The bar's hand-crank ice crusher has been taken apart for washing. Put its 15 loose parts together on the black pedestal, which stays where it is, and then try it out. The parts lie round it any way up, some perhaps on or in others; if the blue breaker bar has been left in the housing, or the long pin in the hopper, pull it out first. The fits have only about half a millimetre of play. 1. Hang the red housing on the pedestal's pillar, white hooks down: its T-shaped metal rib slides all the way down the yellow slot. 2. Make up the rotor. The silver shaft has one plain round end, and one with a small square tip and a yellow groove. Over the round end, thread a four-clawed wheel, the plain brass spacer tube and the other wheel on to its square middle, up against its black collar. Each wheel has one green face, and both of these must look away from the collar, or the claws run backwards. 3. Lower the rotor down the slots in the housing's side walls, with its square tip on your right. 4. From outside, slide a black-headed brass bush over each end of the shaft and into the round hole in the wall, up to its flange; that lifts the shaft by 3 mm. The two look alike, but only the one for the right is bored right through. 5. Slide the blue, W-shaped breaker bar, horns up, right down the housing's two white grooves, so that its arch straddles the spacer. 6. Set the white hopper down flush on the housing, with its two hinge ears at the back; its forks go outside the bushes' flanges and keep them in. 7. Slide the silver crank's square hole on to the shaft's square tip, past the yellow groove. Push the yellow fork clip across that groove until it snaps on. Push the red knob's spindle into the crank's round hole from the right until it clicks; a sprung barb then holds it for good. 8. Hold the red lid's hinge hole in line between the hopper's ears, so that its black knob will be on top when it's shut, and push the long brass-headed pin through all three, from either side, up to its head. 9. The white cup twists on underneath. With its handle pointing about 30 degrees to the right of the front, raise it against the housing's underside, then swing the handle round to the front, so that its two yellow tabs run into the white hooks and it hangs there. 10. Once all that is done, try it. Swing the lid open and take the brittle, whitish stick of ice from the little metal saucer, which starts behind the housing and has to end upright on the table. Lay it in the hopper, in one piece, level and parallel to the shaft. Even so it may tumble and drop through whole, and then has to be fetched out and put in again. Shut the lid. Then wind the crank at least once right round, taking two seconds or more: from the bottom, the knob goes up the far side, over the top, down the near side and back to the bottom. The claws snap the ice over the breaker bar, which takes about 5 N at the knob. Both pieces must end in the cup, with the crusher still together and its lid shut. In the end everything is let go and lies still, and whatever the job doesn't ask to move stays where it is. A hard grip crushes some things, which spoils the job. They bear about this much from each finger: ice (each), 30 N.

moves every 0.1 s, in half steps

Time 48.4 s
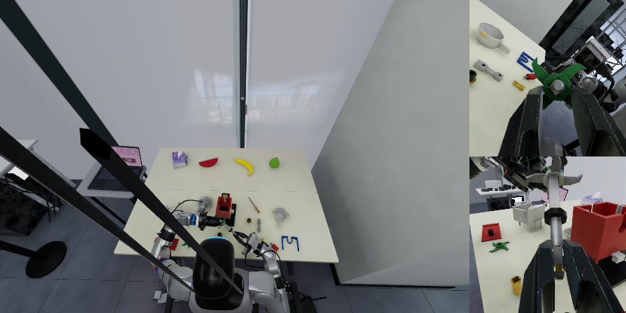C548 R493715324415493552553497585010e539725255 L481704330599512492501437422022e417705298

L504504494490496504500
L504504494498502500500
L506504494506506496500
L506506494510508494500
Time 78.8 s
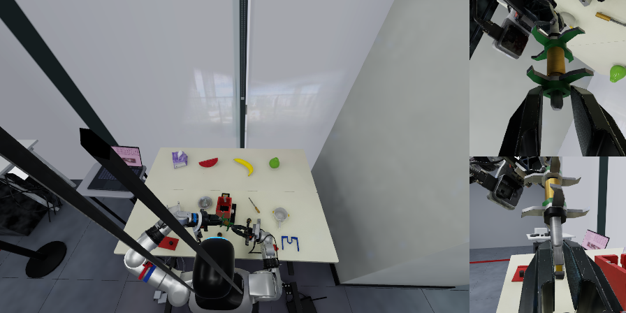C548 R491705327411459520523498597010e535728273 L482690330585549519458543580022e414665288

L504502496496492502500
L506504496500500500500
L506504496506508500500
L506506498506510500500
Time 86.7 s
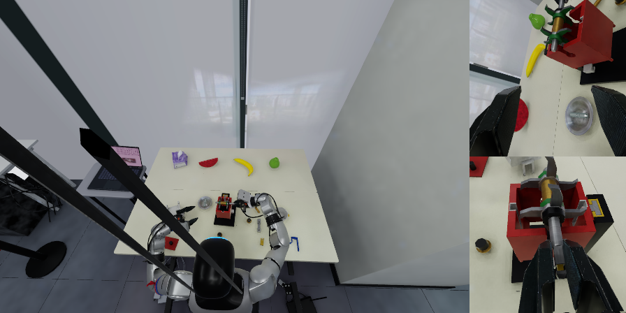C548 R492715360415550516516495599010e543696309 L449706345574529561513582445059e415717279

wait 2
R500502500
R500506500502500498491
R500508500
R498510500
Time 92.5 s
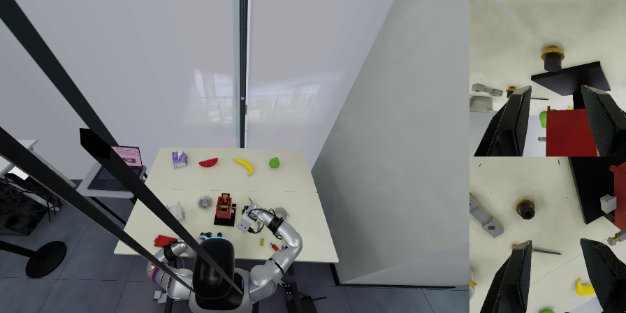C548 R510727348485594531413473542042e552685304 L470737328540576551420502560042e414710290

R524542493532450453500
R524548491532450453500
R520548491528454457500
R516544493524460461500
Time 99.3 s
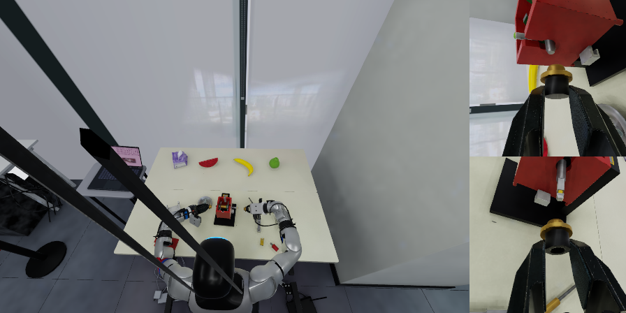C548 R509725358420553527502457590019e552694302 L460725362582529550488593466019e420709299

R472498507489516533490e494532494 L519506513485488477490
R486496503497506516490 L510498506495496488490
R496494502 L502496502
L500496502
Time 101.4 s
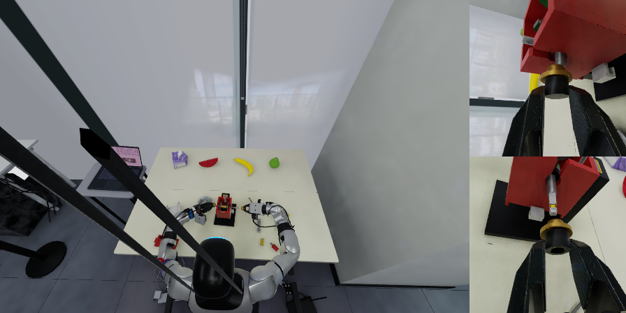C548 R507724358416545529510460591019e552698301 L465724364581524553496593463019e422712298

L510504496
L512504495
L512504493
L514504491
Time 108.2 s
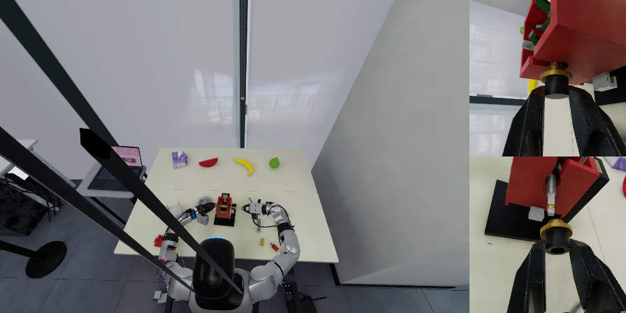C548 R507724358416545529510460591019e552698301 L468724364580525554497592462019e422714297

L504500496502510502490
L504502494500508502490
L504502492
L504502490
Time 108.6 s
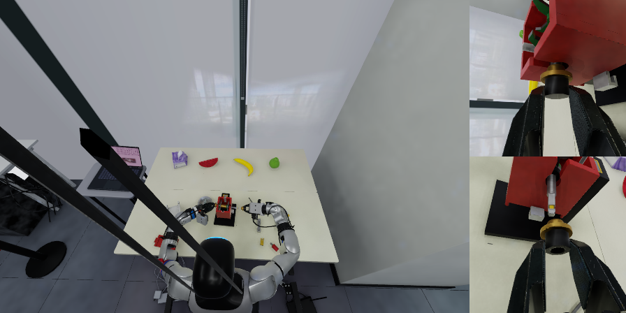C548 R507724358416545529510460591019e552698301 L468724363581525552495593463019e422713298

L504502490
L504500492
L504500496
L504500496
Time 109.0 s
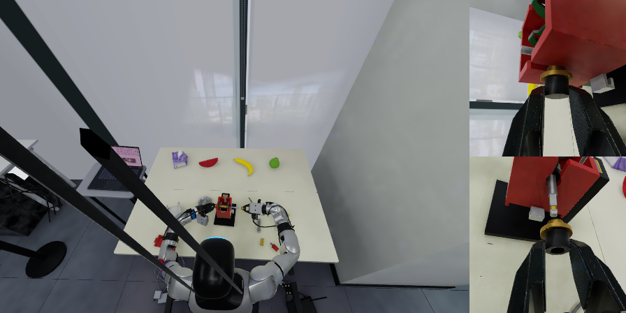C548 R507724358416545529510460591019e552698301 L468724363581526552495593463019e422713297

L506500496
L506500496
L504500496
L504500496
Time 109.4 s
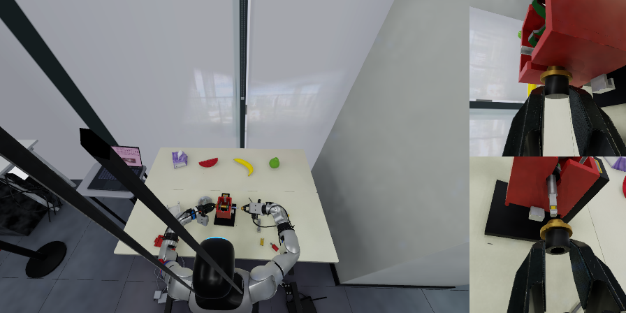C548 R507724358416545529510460591019e552698301 L468724363581526552495592462019e422714297

L504500496
L504500496
L504500496
L504500496
L504500496
L504500496
L504500498
L506500500500500500490
L508500500
L510500500
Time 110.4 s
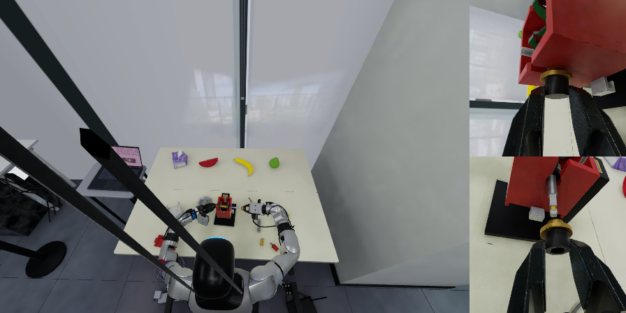C548 R507724358416545529510460591019e552698301 L469724363581525552496592462019e422714297

L508500500
L506500500
L506500500
L506500500
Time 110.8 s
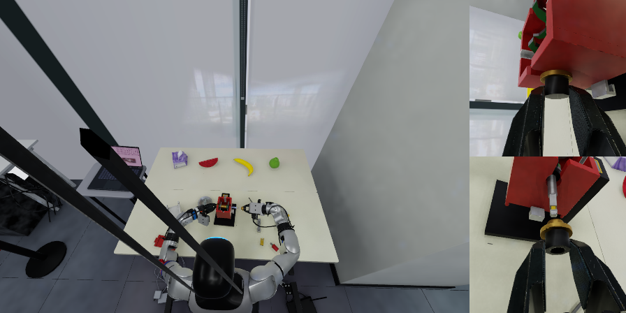C548 R507724358416545529510460591019e552698301 L470724363581526552496592462019e422714297

L506500500
L504500500
L500500500
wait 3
R496502502
R492506504498500498490
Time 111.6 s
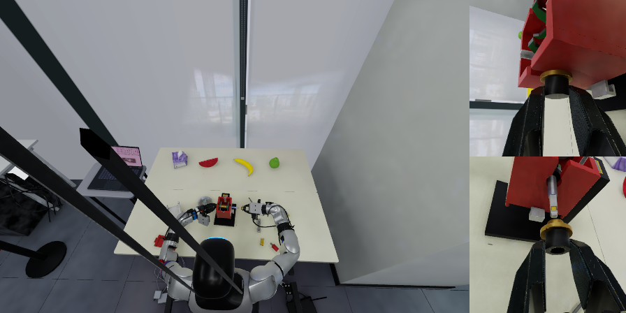C548 R506724358416545529510461591019e551698301 L470724363581526552496592462019e422714297

R488508505
R488508505
R486504505
R484500503
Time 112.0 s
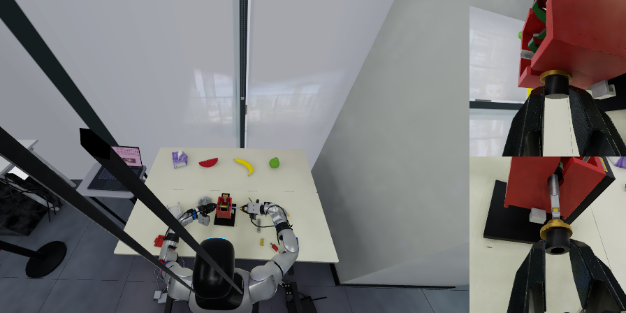C548 R504726359416546529511462592019e551699302 L470724363581526552496592462019e422714297

R484496503
R484496503
R484494503502498498509
R484492501
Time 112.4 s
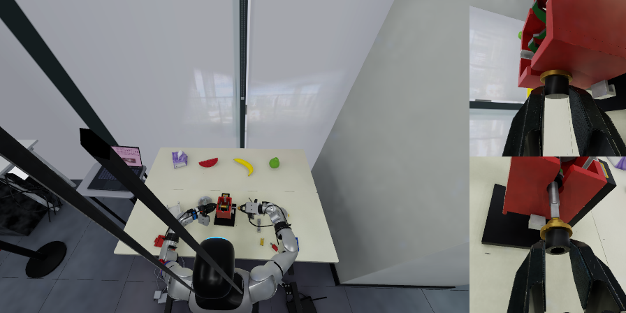C548 R502725359416546529510461592019e550698302 L470724363581525552496592462019e422714297

R482492503
R482494503
R486496503
R486496503
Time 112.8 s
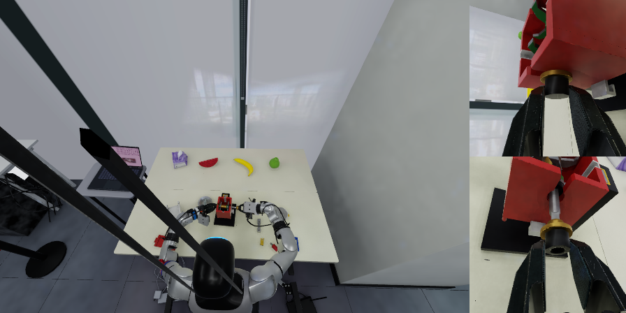C548 R500725359416547529510462592019e550698303 L470724363581525552496592462019e422714297

R482496503
R484496503
R484496503
R482496503
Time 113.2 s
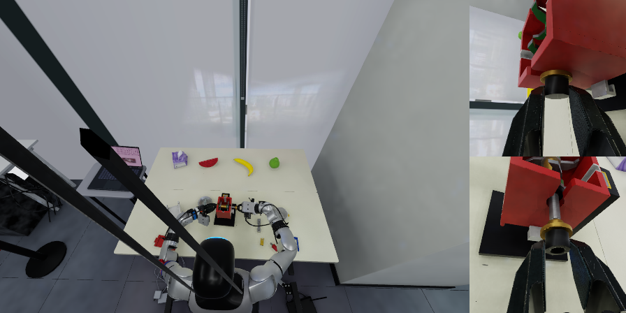C548 R498725360417547529510462592019e549698304 L470724363581525552496592462019e422714297

R482496501
R480496501
R480496501
R482496501
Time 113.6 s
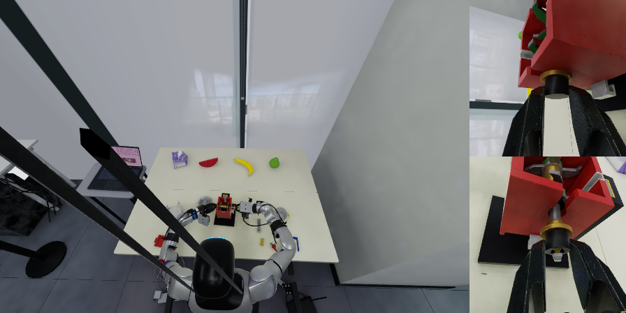C548 R495725360416547529510462592019e548698304 L470724363581525552496592462019e422714297

R488496503
R488496503
R488496503
R492496502
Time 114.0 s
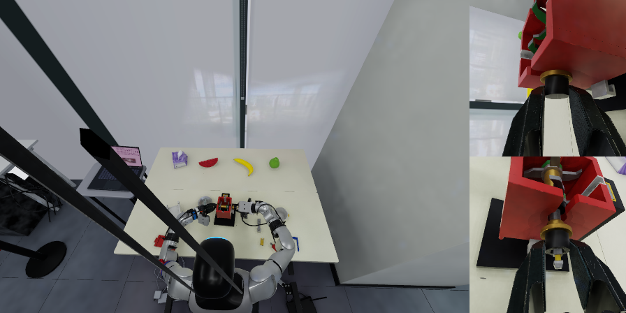C548 R494725360416547529510462592019e548698305 L470724363581525552496592462019e422714297

R492494502
R492492502
R492492500
R492494498
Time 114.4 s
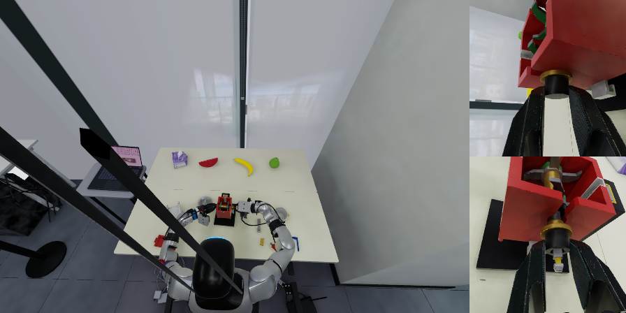C548 R493725360416547529510462592019e548698305 L470724363581525552496592462019e422714297

R492496498
R492498500
R492496502
R490496502
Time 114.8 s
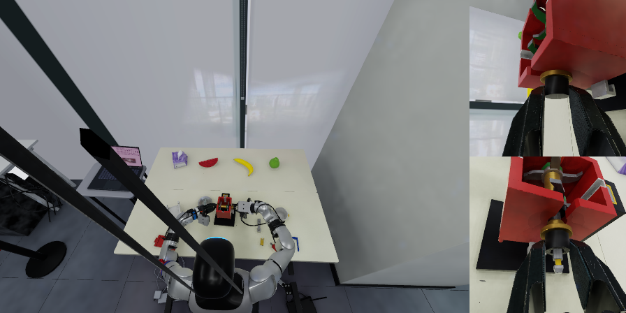C548 R493725360417547529510462592019e548698305 L470724363581526552496592462019e422714297

R486494503
R482494501
R482494501
R500500500500500500500
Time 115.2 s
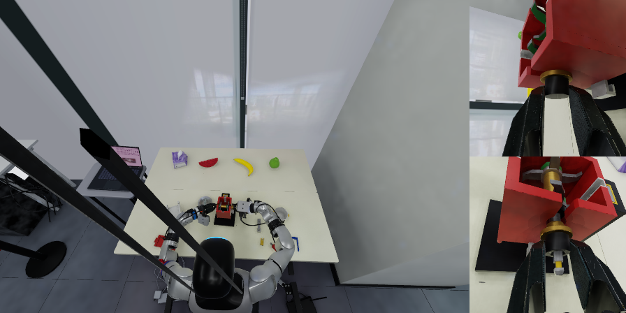C548 R493725361417548529511462592019e547698305 L470724363581526552495592462019e422714297

R500500500
hold
hold
R498496500500500496500
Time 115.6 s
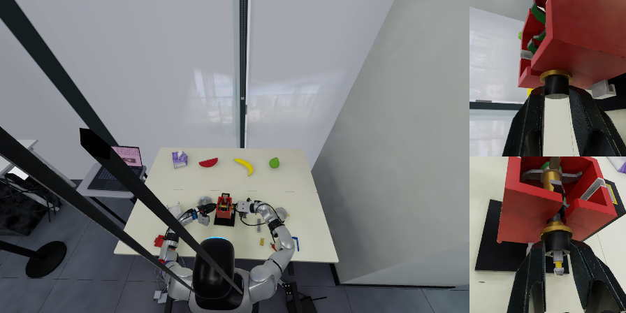C548 R493725361417548529511462592019e547698305 L470724363581526552495592462019e422714297

R498494498502502492500
R496494498502502492500
R496492498
R496492500
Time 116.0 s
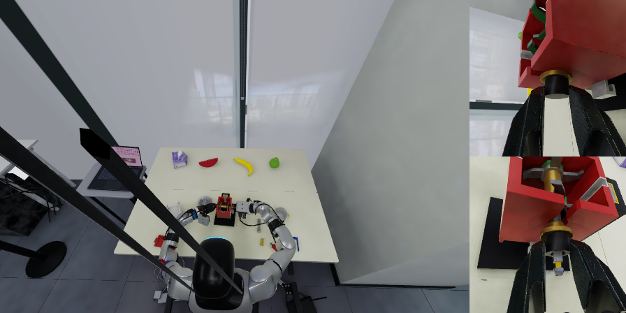C548 R493725360419551530511462592019e548697305 L470724363581526552495592462019e422714297

R494490500
R494490500
R492490502
R492490502
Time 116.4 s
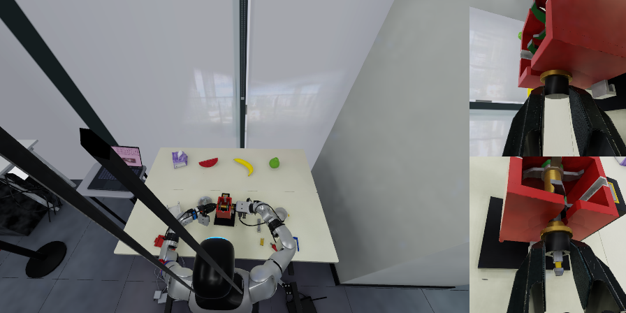C548 R493725360420551530511462592019e548697305 L470724363581526552495592462019e422714297

R490490502
R488490503
R486490503
R484490503
R482490503
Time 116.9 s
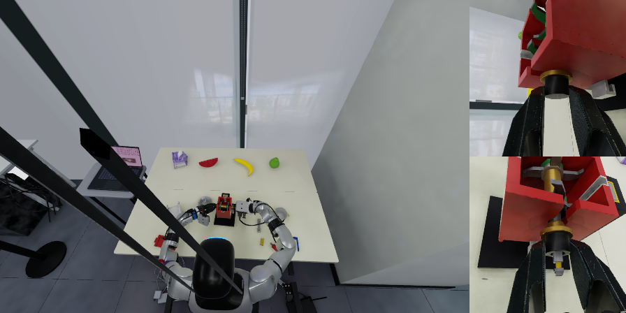C548 R493725360420552531511463592019e548697305 L470724363581526552495592462019e422714297

R482490501504496504500
R500500500500500500500
R500500500
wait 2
R500496498502500498500
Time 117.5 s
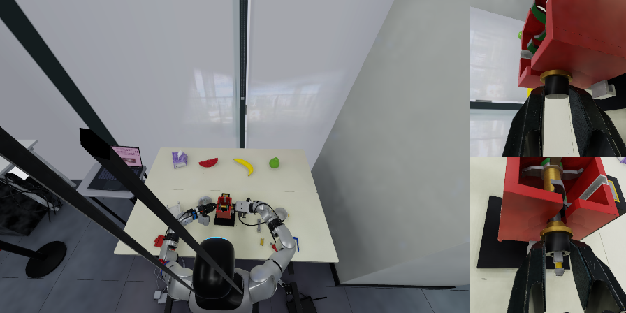C548 R493725360421552531511463592019e548697305 L470724363581526552495592462019e422714297

R502494498504500496500
R502492498
R500492500
R500492502
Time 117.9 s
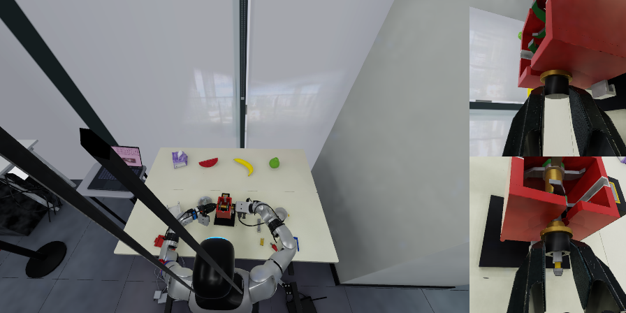C548 R493725360421553531511462592019e549696305 L470724363581526552495592462019e422714297

R500494502
R502494502
R500494502
R502494502
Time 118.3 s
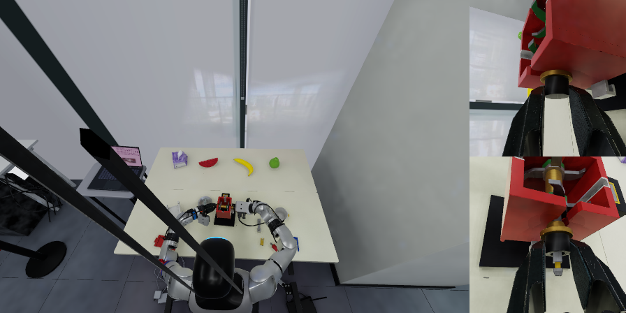C548 R493725360421553531511462592019e549696305 L470724363581526552495592462019e422714297

R500494504
R500496502
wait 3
R500498504
R500498504
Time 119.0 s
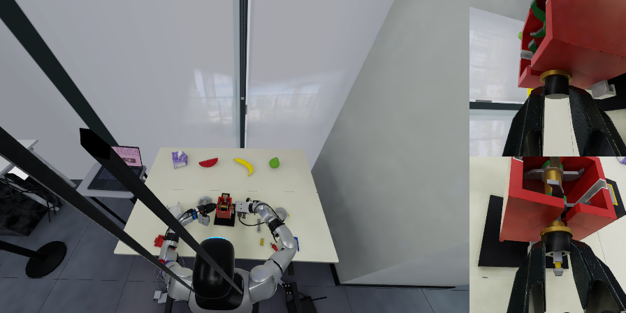C548 R493724360422553532510461592019e549696305 L470724363581526552495592462019e422714297

R498498504
R496498502
R494498500
R492498500
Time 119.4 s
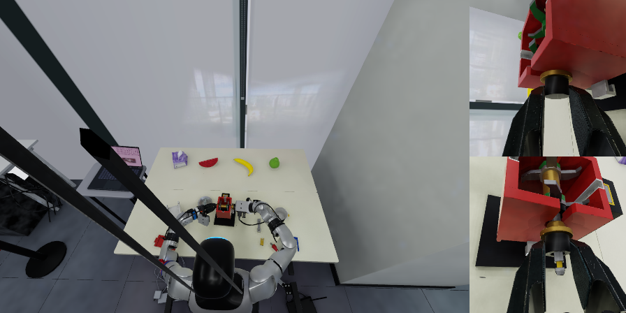C548 R493724361422553532511461591019e548696305 L470724363581526552495592462019e422714297

R490500500
R490498500
R488498499
R488498501
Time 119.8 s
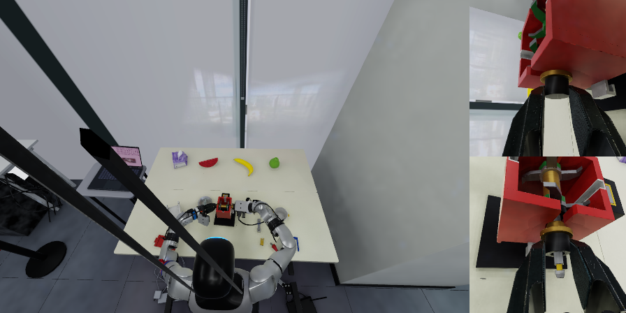C548 R492724361422554532511462592019e548696305 L470724363581526552495592462019e422714297

R486498501
R486498501
R492498500
R494498500
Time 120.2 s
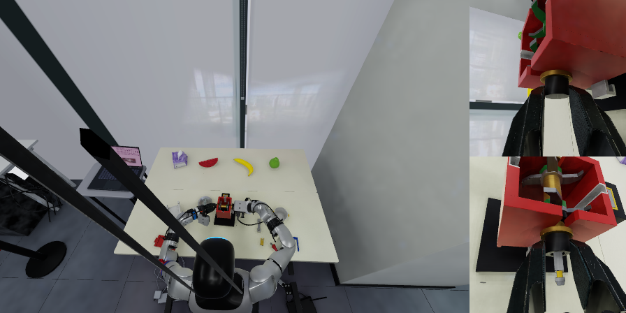C548 R491724361422554532511462592019e548696306 L470724363581526552495592462019e422714297

R494498500
R494498500
R494498500
R496498500
R496498500
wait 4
R498498500502500500514 L500500500498500498514
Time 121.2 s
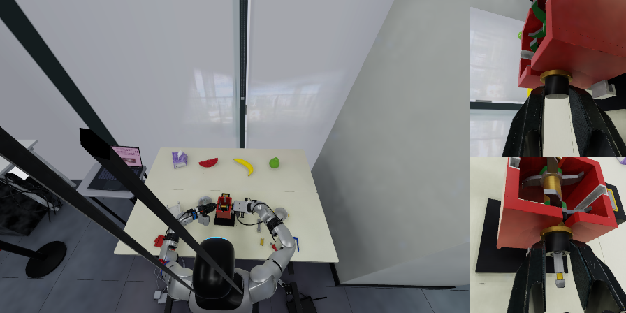C548 R491724361422553532511461591022e548696306 L470724363581526552495592462020e422714297

R498498500502500500513 L500500500498500498513
R498500496500498500508 L498500502500498500511
R500504494 L494498504
R500504494 L494498504
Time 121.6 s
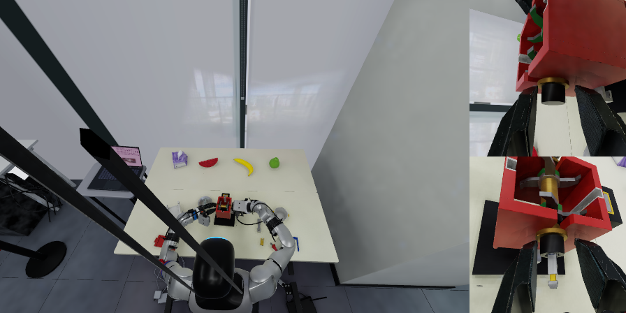C548 R490723361422553533511460591032e548696306 L470725362582526551495592461031e422714297

R500502498 L494498504
R502502498 L494498504
R514494495 L484494497
R524484491 L471490487
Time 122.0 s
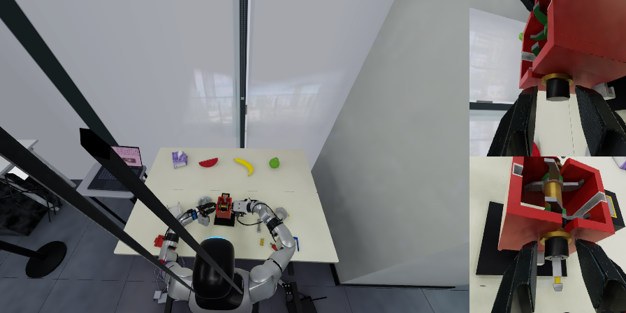C548 R491723360421553531509460591032e548695305 L469724362581525552495593463031e421714296

R546468488 L457482476
R557460483 L448476466
R567480471502498492496 L440474465491504484528
R570504461505490486500 L436476467483508471528
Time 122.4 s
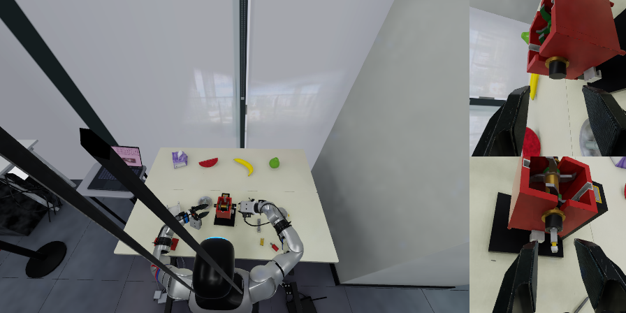C548 R500718355422555530507459591030e554691300 L460720356583523550499592460050e416712292

R584520450513476469500 L429480471478508463516
R596526446520466455500 L425484469476506463500
R603530441524460447500 L451490480485504475500
R605534437524460447500 L476496491493500488500
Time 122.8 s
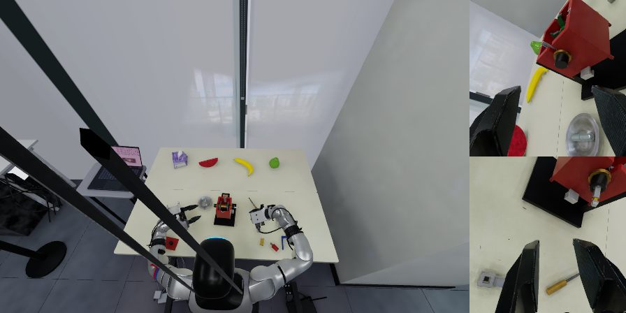C548 R516722345432570521476451584029e560687292 L451717352588512545514586451059e415710292

R607534437524460445500 L492502498
R609534439524458445500 L496506498
R609532439524458445500 L496506498
R611532439524460445500 L496506498
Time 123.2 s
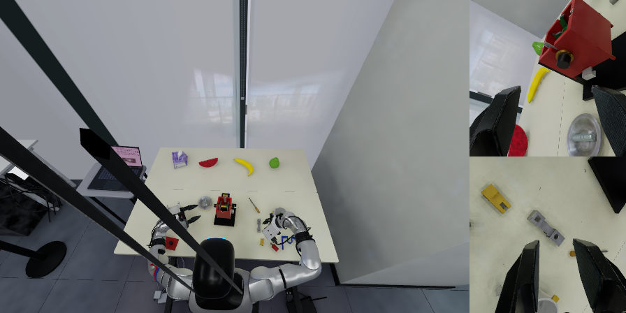C548 R534728333453587518440454565029e563681284 L450717352588511546515586451059e415710292

R611532439524460445500 L496506498
R609532437522458445500e504458450 L498506498
R609530437522458445500 L498504500
R611526441523456443500
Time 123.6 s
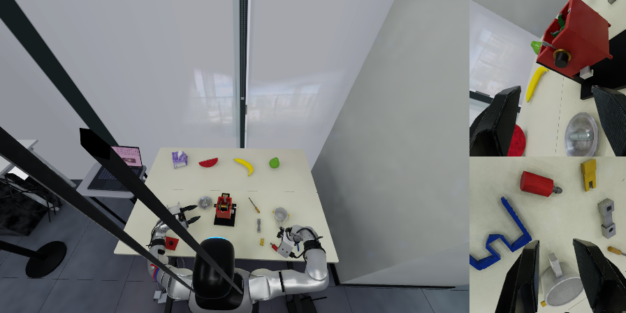C548 R552734320477595520414471541029e563672275 L450717352588512545514585450059e415710291

R610522447527454443500
R610526447527454443500
R600528445520464455500
R590528446513474467500
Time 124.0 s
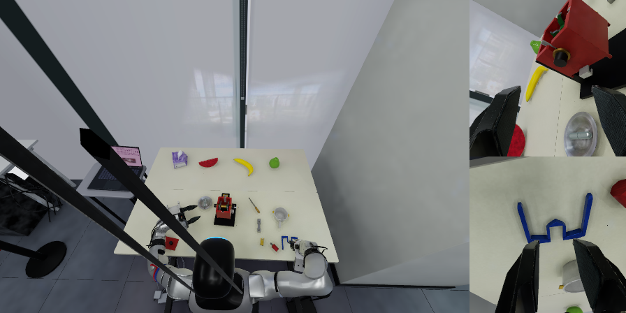C548 R568739312498595532401493515029e558661271 L450718352588512546514585450059e415710291

R564518461505488480500
R543506474501496488500
R531498483498502492500
R529498483496504492500
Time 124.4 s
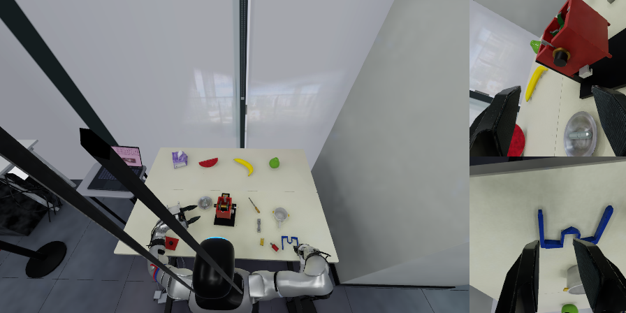C548 R572740310500594535401496511029e558660271 L450718352588512546514585450059e415710291

R527498485496504490500
R525498485496504492500
R520500489498502494500
R512500491
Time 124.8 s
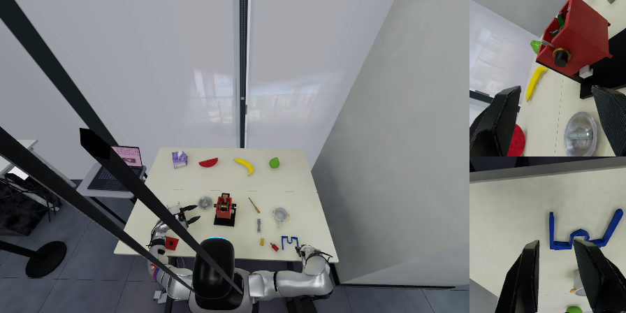C548 R575740309503594533401499512029e558660271 L450718352588512546514585450059e415710292

R506500496
hold
hold
hold
R500514504
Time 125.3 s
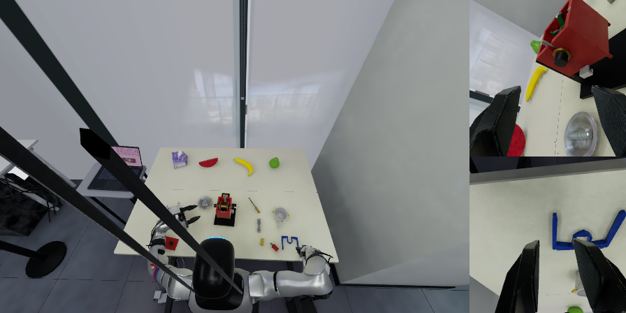C548 R575740308503594533401499512029e558661271 L450718352588512546514585450059e415710292

R498526510
R499534516502498502500
R501532520
R503530518504496500500
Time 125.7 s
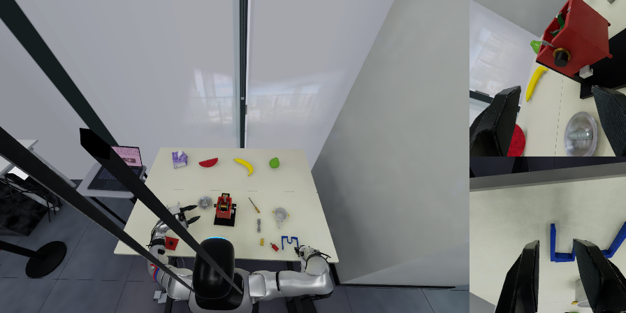C548 R575746310501594533401498511029e561666272 L450718352588512546514585450059e415710292

R503526516
R503522516
R501520516
R501514512
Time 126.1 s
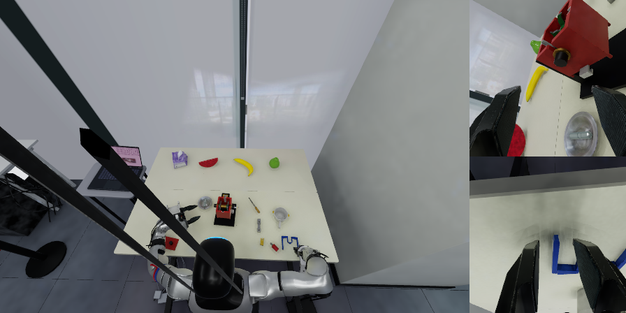C548 R575751311502594533401498510029e563670273 L450718352588512546514585450059e415710292

R501508512
R498502510
R496500510
R496498508502500500471
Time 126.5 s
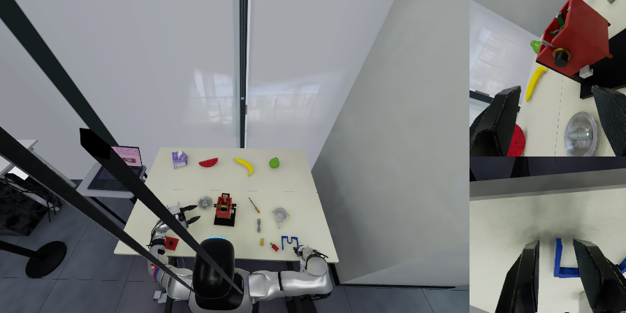C548 R576752312502594533401499510022e563672273 L450718352588512546514585450059e415710292

R496498508502500500471
R494498508502500502486
R494498510
R494498508
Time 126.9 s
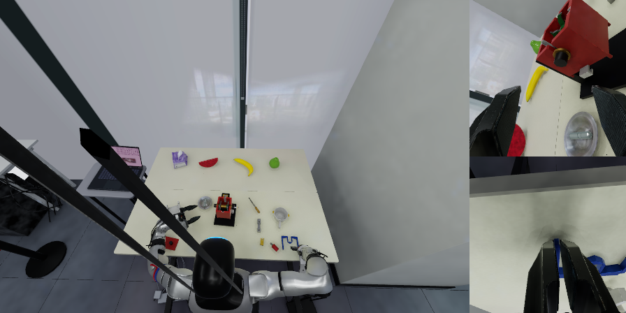C548 R575752312502594534401499510005e563672273 L450718352588512546514585450059e415710292

R498498504
R500492502
R500484502
R500464502
